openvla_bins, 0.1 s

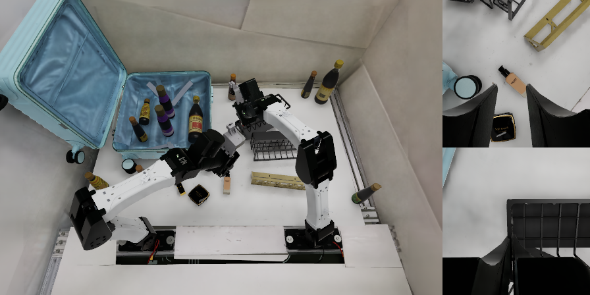R 88 -113 1025, -28 -4 96, 87 -43 24, 2. L 22 53 847, 61 -7 79, 61 68 -41, 36. Camera 953, -1 -50 -87

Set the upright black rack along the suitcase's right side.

123 136 125 128 115 107 0 128 128 128 128 128 128 96
